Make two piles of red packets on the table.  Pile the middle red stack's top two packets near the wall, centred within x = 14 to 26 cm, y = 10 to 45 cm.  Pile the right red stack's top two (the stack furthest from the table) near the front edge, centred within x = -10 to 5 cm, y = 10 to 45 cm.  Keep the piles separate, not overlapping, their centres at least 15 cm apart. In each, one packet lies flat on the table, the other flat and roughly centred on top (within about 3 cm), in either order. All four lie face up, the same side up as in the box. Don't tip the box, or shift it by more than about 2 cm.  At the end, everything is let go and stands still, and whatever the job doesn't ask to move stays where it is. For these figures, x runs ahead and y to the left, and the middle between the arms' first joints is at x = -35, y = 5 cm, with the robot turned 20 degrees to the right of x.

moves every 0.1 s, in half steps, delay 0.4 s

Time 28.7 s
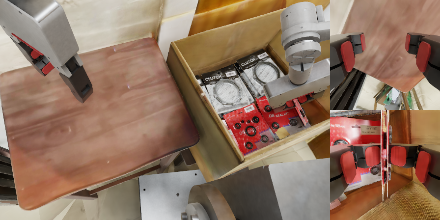C567 R642678337556582514579443520001e639552324 L451632323503600501579499439106e413567287

R466420502497506524499 L566426499515524472500e481476476
R465414504497506526499 L574422500515526470500e484482480
R466412502495506526499 L579422499517528470500
R464414500495508530499e570408466 L583428499517528470500
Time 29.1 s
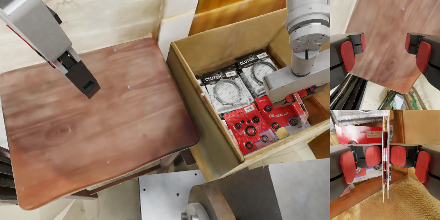C567 R635668337552584513582446521001e639544322 L459622323516598508571494429106e411565285

R462416500494510532499e571408456 L584434501515526470500
R454422497492532531499 L584446503515524472500
R450428498489552531499 L584456503515524473500
R446434498483576530499 L586472505513520477500
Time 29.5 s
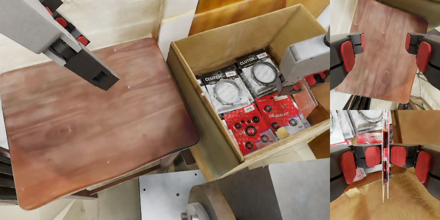C567 R627650337535593509591463519001e652528320 L475606323540591514553490416106e409564282

R444440496479594530499e532478481 L586486507510516479500
R442444498481590530499e539468472 L595492513510516479500
R437444501483582530499 L605496518510518481500
R433444503483580530499 L614496523510518481500
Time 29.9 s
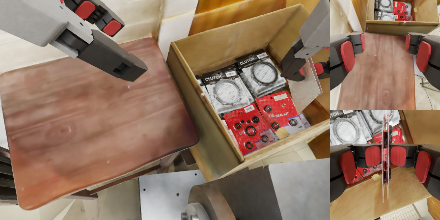C567 R615632337510599493598489483001e666517314 L495594324562577515533492406106e411570284

R431444504483582530499 L620496525510516481500
R431446504485578530499e572472454 L618496525508514483500
R431448506485574528499e567468443 L614498525508514485500
R441454508487562525499 L600498519507510489500e563530529
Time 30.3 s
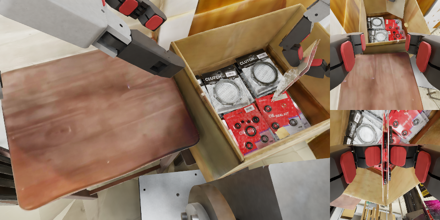C567 R604622336483597482574501433001e675513311 L514593327573568513522495402106e418579289

R453466507490548519499 L589498516505508491500e558522524
R473480505495528511499 L567500511503506494500
R490490503497512506499 L551504508
R496496500 L536510504
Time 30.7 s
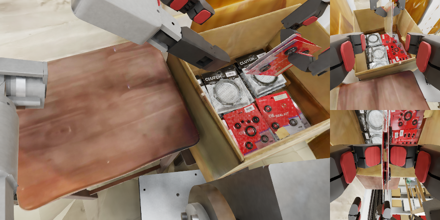C567 R589612337454588490526502403001e690509303 L538593333581558509511499401106e430588295

L526516501
L514510500
L504502500
hold
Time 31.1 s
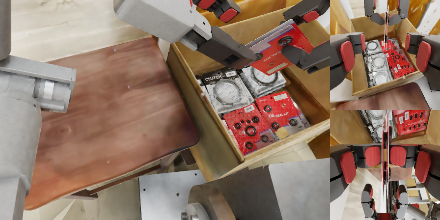C567 R584608338447584496508500400001e696507298 L551594335584554507508501400106e439592298

hold
hold
hold
hold
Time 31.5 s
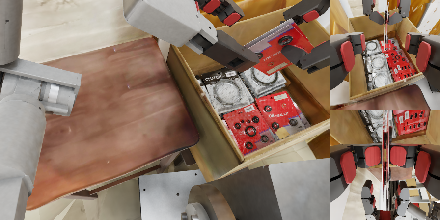C567 R584608338446584496508500400001e696507298 L553596335583555507507501400106e440593299

hold
hold
hold
L526508501
L552516502
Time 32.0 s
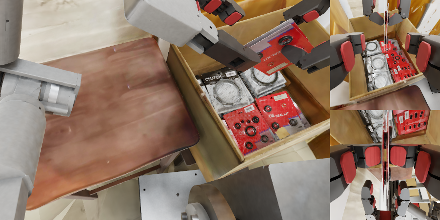C567 R584608338446584496508500400001e696507298 L554596335584554507507501400106e441593299

L564520503
L568524504
L546516505500500500460
R500502500 L522510502500500500460
L510504501500500500460
L504502502500500500460
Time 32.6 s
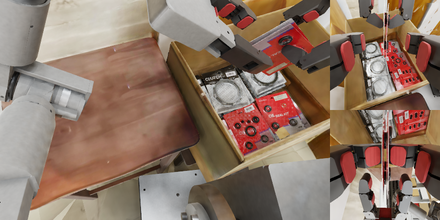C567 R584608338446584496508500400001e696507298 L566600336583555507507501400106e446595300

L502500500500500500476
L502500500500498500480
L506502501
R504504500 L506506501
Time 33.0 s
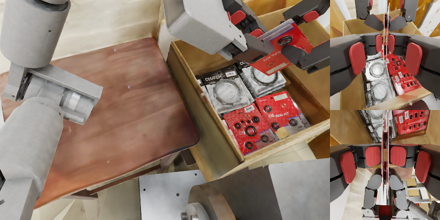C567 R584608338446584496508500400001e696507298 L569601336583555507507501400024e449596301

R504504500 L506504501
R504502500 L506504501
R506494501500502500540 L504502500
R510488501500502500540
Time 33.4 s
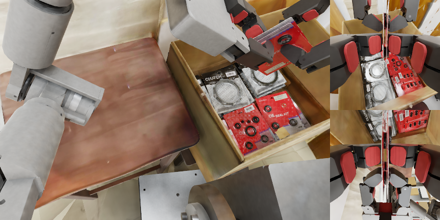C567 R582607337445584496508500400001e696507298 L571601336584555507507502400003e450597301

R522472504500500500540
R528456505500500500540
R536444506502500500540 L480480500494496501499
R540436504500500500529 L460460500488492501499
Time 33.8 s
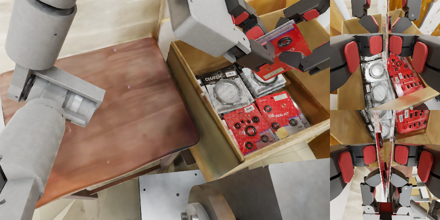C567 R584606337446584496507499400046e697507297 L571602336583555507508501400002e450597301

R534446502500500500515 L426436496475482503499
R527460497 L399420489465476504499
R517496490504482496500 L384430475461472506499
R510524485511466495500 L377446464459470506499
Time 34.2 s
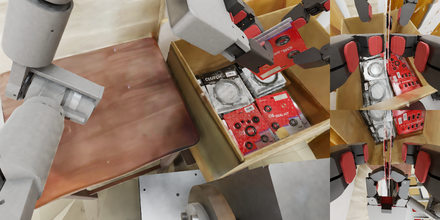C567 R591597339446584496506500400097e699506294 L569600336583555507510497400002e448594301

R508554481517440492500 L336486417449464506499
R510572481523418489500 L300520377441456508499
R510586479526406487500e423516556 L264554339432450511499
R509592477528402487500e417512545 L241570316424446510499
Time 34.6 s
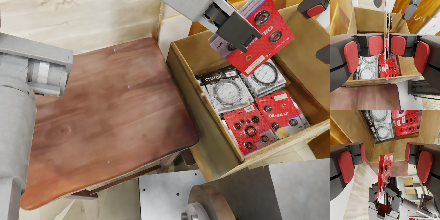C567 R595591338447585494515503401106e698506293 L547586332580560507529472408002e436581299

R509586473525408491500 L293580348433454509499e392522317
R511580473523414490500 L352586387445462508499
R512580467525412491500 L426594441461474506499
R511582459525408493500e452494499 L482604484473484503499
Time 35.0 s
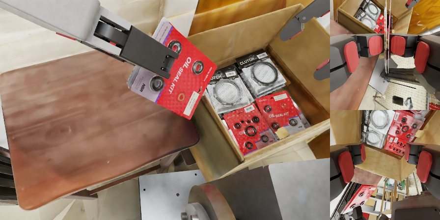C567 R598607335463591482570515431106e688509304 L501591305574567504557439445002e409579279

R508580461523418494500e465488492 L500604498482488500499e512566461
R508578463521428496500 L500604498486490502499e513560455
R506572468513454506500 L494594499491494507499
R503570472507478513500 L490582501497496508499
